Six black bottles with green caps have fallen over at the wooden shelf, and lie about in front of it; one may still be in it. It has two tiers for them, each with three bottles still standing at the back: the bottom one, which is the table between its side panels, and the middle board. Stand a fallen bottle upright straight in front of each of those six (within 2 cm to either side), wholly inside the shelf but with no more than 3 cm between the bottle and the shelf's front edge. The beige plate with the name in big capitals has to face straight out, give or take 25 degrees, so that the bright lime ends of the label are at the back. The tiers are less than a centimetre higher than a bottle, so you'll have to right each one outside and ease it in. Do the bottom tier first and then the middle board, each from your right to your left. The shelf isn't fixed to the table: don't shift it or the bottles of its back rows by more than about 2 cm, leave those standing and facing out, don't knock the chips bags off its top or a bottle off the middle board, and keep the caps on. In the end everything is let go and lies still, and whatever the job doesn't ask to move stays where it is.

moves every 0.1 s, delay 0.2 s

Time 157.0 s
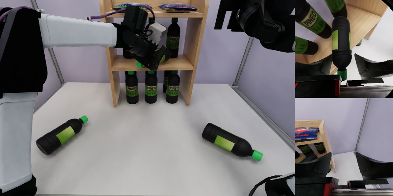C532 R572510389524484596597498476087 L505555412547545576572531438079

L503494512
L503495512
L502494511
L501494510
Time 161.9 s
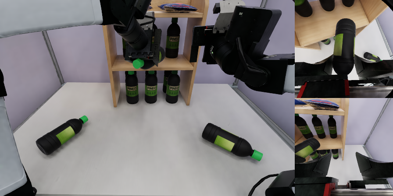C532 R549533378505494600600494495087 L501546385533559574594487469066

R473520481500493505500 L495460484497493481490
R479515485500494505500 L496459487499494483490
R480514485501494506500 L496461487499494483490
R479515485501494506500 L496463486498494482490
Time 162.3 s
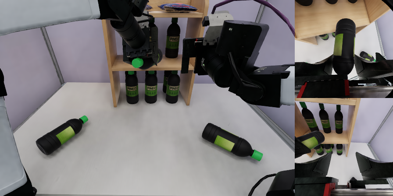C532 R541540374497497600600494502087 L500546383532564571595477478066

R473521481500492506500 L496467485496493482490
R477515484500493505500 L497466487498494484490
R478515486500494505500 L497466486497494484490
R476517486499494505500 L498467486497494484490
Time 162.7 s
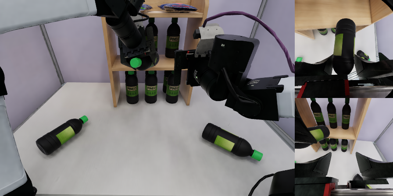C532 R533547369489499599599495511087 L497547381531568566594469488066

R470524482498492505500 L497471486495494484490
R477520485498493504500 L498473487497495486490
R478518485499493505500 L498476487495495486490
R477517484499493506500 L499478486494495486490
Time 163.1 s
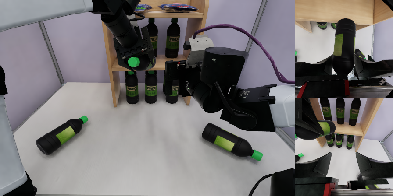C532 R525554364481502598598496519087 L495547379532573561592462498066

R469521480499490506500 L499480485493495486490
R475518484499492505500 L500480488495496487490
R476517484499492505500 L500483487494496488490
R475515483499491506500 L500486487493495488490
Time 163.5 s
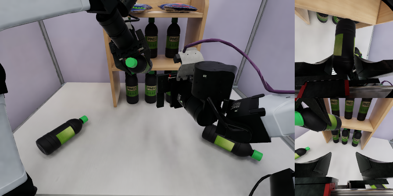C532 R517561359472504596596497528087 L493548377532577555590457509066

R468519479498489506500 L500490485491495488490
R475516483498491505500 L501489487493496489490
R475516482498491505500 L500493487492496490490
R473516481499490506500 L500498485490496490490
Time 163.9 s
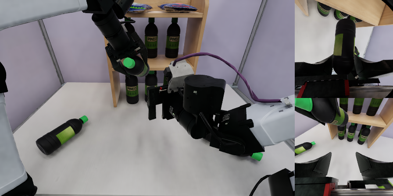C532 R509568354464507593593497536087 L491550375533581549586453519066

R467521476498487506500 L500503483487495490490
R474517481498489505500 L501503484489497492490
R476517481498490504500 L500508483487496492490
R476516481499490504500 L500511482485496491490
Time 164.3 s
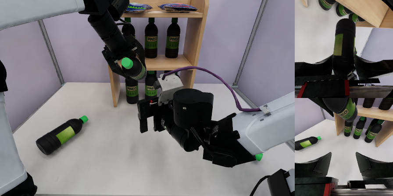C532 R502575349455510589589498545087 L489551374535583543582451529066

R475520479498490502500 L500514482483495491490
R480520482498491501500 L498519480479494491490
R486512487499494502500 L498523478477493491490
R491503492499496504500 L498530476473492491490
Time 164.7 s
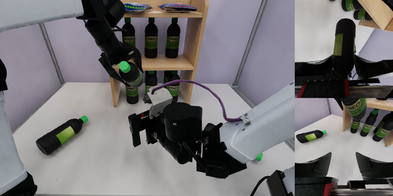C532 R495583344448513584585497553087 L487556372536587535578451540066

R494500494500497505500 L497535474470491491490
R496497495500498505500 L497534473469491491490
R497497496500498505500 L498532471469490491490
R498498496499498503500 L500527470469490492490
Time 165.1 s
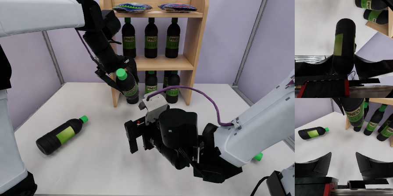C532 R493585342445514583583497556087 L483565370537591520570458558066

R498498496499498503500 L501523468468490492490
R498499497499499503500 L503518469467489492490
R499498497 L503516469466488492490
R499498498 L503517471467488493490
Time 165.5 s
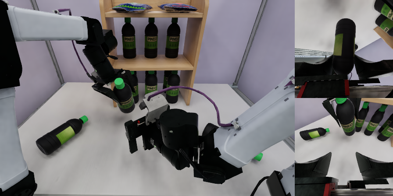C532 R492585341445513582583498556087 L480576368538592504561471574066

L504519473468488493490
L505520473474492494490
L505518472479496495490
L506513472484499495490
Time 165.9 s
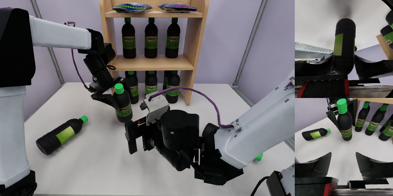C532 R492585341444513582583500557087 L478584368540591491551486585066

L507507474488500495490
L507504476489500495490
L506503476489500496490
L504504475488500497490
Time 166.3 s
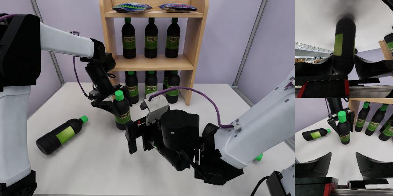C532 R492585341444512582583500556087 L478590367539591487549491587066

L503506475488500498490
L502509474488500499490
L501511474488501500490
L502511474488501501490
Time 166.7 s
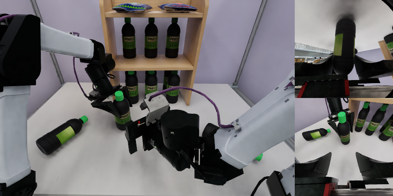C532 R492585341444512582583500556087 L478591367540591487549491587066

L501510474488501501490
L501510474488501501522
L501511474488501501522
L501510474488501501521
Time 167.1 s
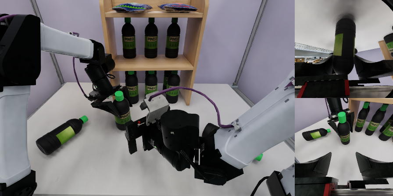C532 R492585341444512582583500556087 L478591367540590486549491587066

L501510472487501501500
L500508473488501502500
L500504478490501502500
L500501484492501501500
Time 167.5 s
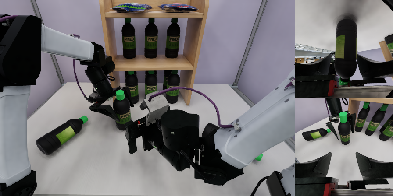C532 R492585341444512582583500556087 L478592366541590485549492587087

L500501488494500501500
L500501492496500501500
L499501496
hold
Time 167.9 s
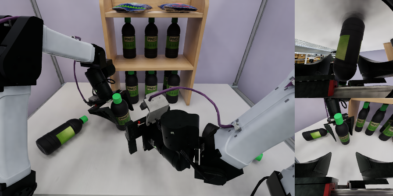C532 R492585341444512582583500556087 L478593361540589479549499587087

L500499503
L500500504
L500500504
L500499504
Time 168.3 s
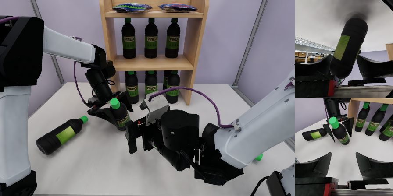C532 R492585341444512582583500556087 L477593360540589476549501587087

L500500504
L500500504
L500500504
L500500504
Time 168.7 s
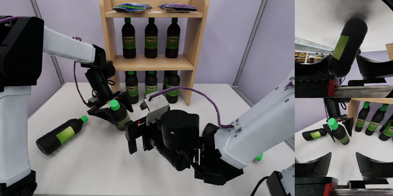C532 R492585341444512582583500557087 L477593360540589476549501587087

L500500504
L499500503501500500500
L499501502500500500500
L498501504499501501500
L498500507
L498500511
